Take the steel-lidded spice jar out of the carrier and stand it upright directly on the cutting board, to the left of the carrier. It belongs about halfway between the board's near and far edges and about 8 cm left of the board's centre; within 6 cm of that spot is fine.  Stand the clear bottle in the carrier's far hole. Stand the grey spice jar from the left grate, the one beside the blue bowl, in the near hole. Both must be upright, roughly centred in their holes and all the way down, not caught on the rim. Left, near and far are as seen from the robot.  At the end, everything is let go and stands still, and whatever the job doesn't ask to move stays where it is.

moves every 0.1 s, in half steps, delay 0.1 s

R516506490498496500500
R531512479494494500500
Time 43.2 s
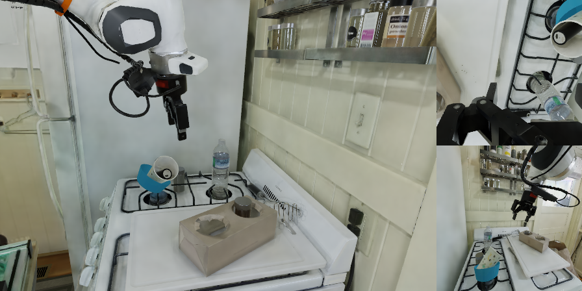C518 R473553427507597524459481589086e376460343

R555520464492490500500
R575526454488486500500
R579524454488484502500
R583524453486484502500
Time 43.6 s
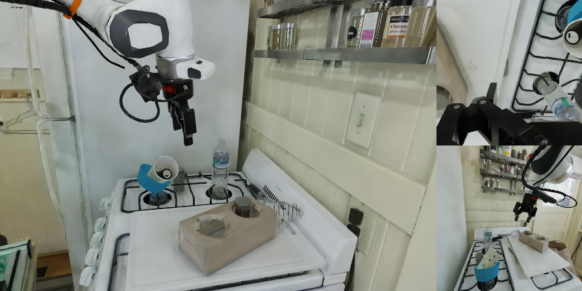C518 R480557421506598521456484588086e380460344

R585524451484482502500
R588524449484482502500
R569518462486484502500
R571518460486484504500
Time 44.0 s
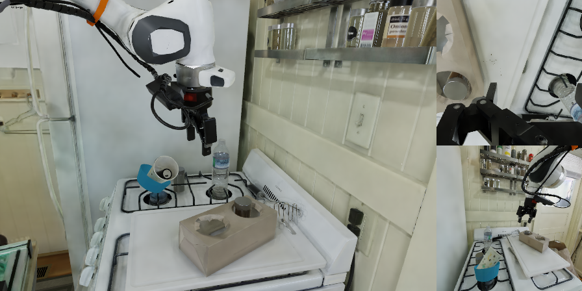C518 R491561415504599516450489586086e388461348

R573520458486484504500
R582522449484482504500
R569518458488486502500
R571520458486484502500
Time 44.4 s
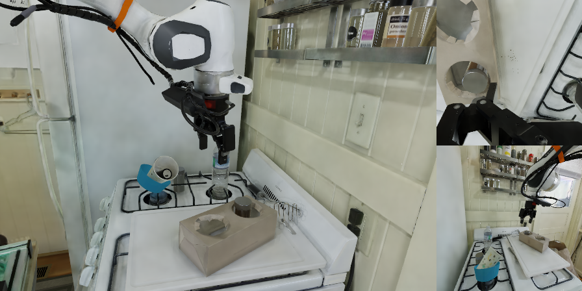C518 R500565409503599510444493583086e395462351

R571522458486484502500
R571522456486482504500
R567520458486484504500
R557522464488488504500
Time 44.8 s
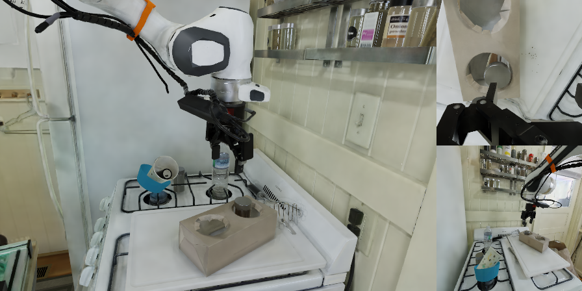C518 R507568404502600506440496580086e402464354

R547522473490490502500
R535522479492490502500
R529518481492492502500
R525514483494492500500
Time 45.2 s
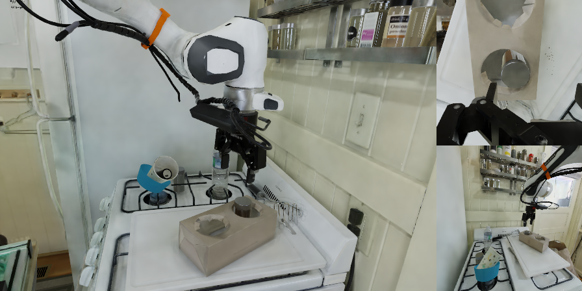C518 R513573401500600502437498577086e408466356

R524510485494494500500
R520510487496494500500
R518510487
R518512487
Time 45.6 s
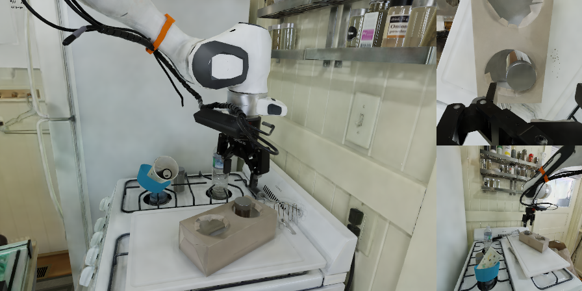C518 R514575400499600501436499576086e410467357

R518510489
R518506491
R518502493
R516498494
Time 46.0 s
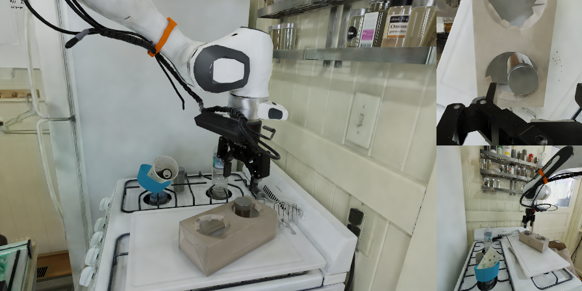C518 R514577399499600501435499576086e411468357

R516496494
R514496494
R510498496
R506500498
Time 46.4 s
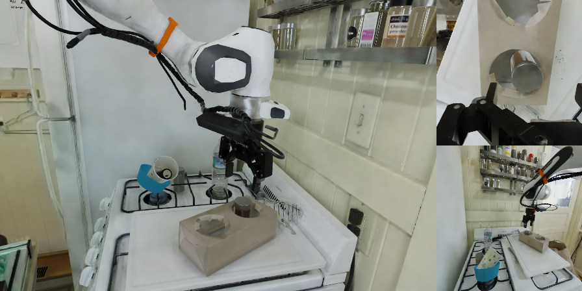C518 R516576398500600500434500575086e411468357

hold
hold
hold
hold
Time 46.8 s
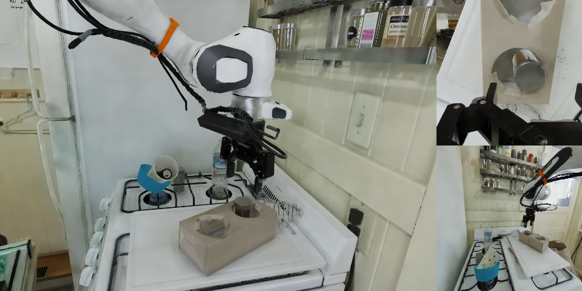C518 R517576398500600500434500575086e412468358

hold
R500512502
R502526502
R504540504
R502548504
R500546504
R498540502
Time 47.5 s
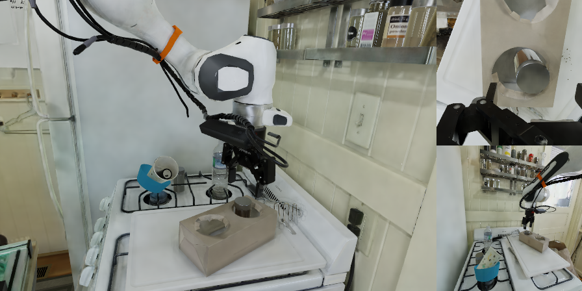C518 R518582399500600500434500575086e415470359

R494532502
R492526502
R492522502
R490516502
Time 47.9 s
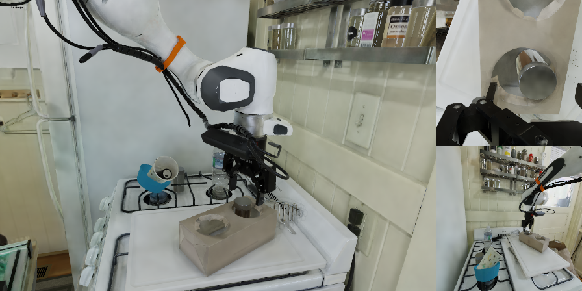C518 R519586399500600499434501575086e417471360

R490516500
R488518500
R488516500
R488512500
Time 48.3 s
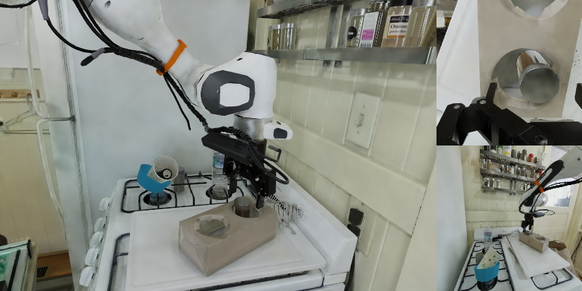C518 R519588399500600499434501575086e417471360

R488506502
R488504502
R488502502
R488502502
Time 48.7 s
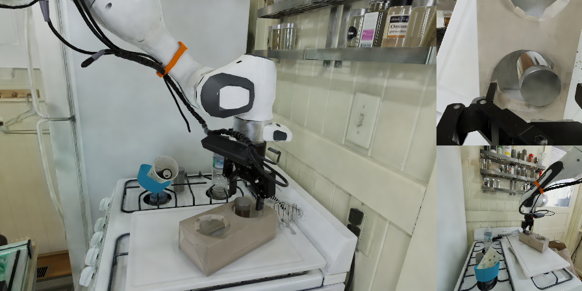C518 R519589399500600499434501575086e418472361

R490500502
R492496502
R494494502
R494494502
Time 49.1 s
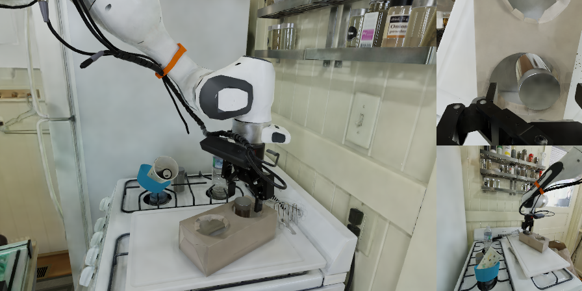C518 R518590399500600499434501575086e418471360

R496494502
R496496500
hold
hold
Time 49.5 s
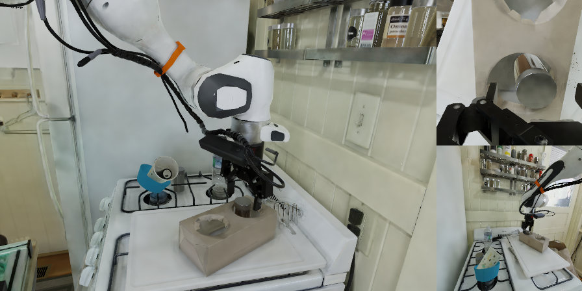C518 R518589399500600500434500575086e417471360

hold
hold
hold
R502500500500500500460
R502500500500500500460
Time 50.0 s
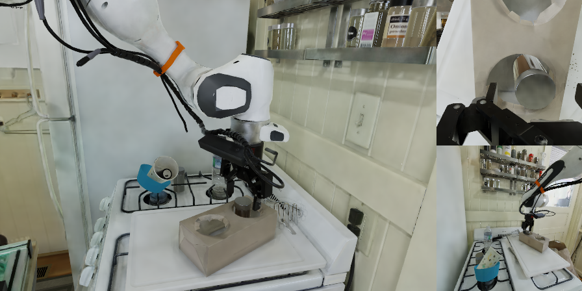C518 R517589399500600500434500575084e417471360

R502500500500500500460
R502500500500500500460
R502500500500500500460
R502500500500500500460
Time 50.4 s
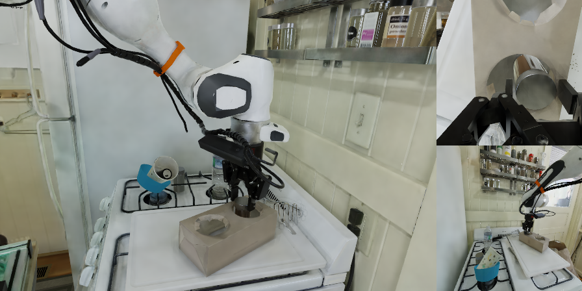C518 R517589399500600500434500575044e417471360

R502500502500500500460
R502500502500500500460
R504486500500500500460
R504474498
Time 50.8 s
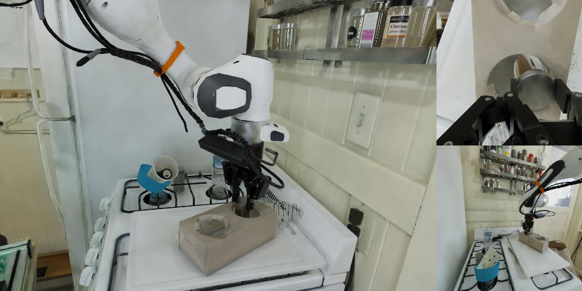C518 R517589399500600500434500575044e417471360

R508442496
R510412494
R510378490
R510354486
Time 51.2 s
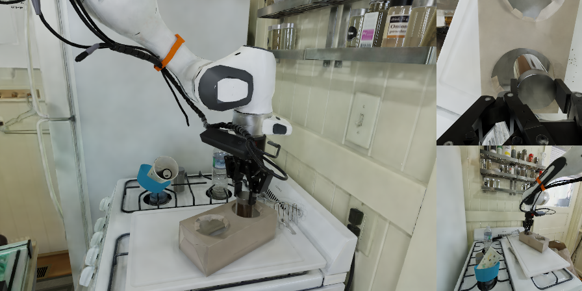C518 R519581399501600501434500575044e414469358

R486360502498502502490
R461374521498506502490
R437424540496506502490
R422466552496508502490
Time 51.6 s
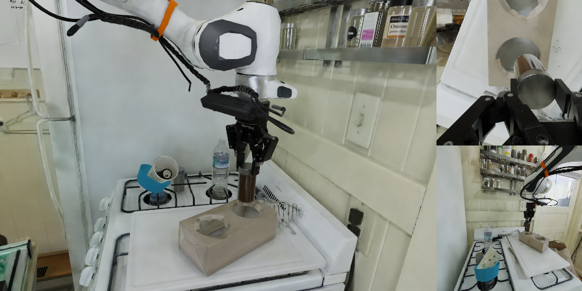C518 R517562401501600502435499576044e408466356

R416500557494508502490
R415528549494510502490
R421542542494510502490
R429548538494510498490
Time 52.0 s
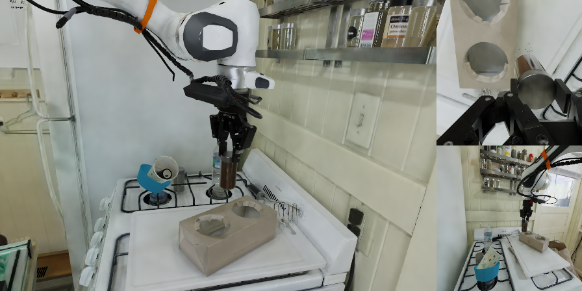C518 R506563409499600502436498577044e403465356

R445562530496510496490
R455572521496510496490
R464576513496510496490
R478556507496508496490
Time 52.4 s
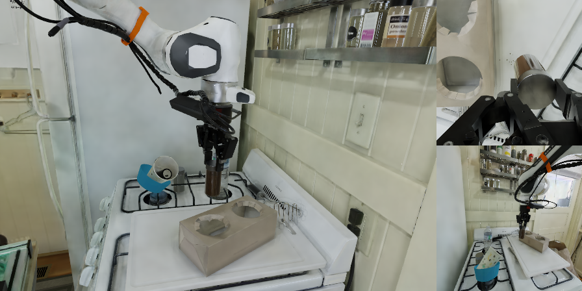C518 R497574415498600502438498579044e402464357

R490552504496506496490
R500546502496506496490
R504546502496506496490
R504542502496504496490
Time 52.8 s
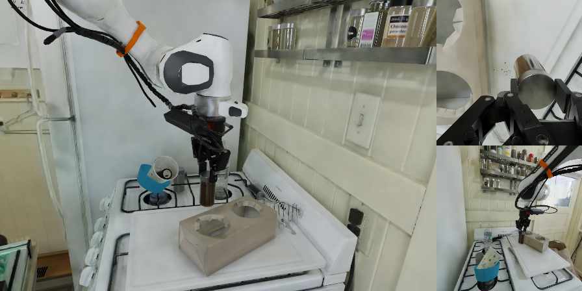C518 R495581416498600502440498580044e403465358

R504538504496504496490
R504532504496504496490
R506526504496504496490
R506524504
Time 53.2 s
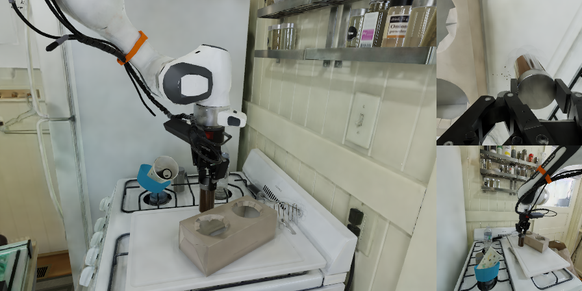C518 R495586416499600502440498580044e405466359

R506520502
R506520502
R504520502
R504514502
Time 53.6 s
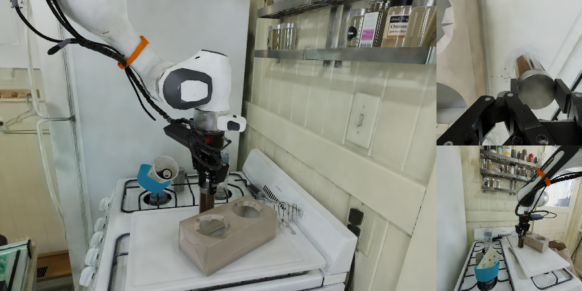C518 R495589416499600502440498580044e406466359

R504510502
R506506504
R506504504
R506504504
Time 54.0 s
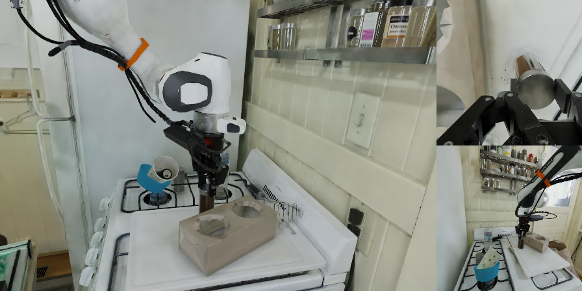C518 R495589416499600502440498580044e406466360

R506504502
R506502500
R506502500
R506502498
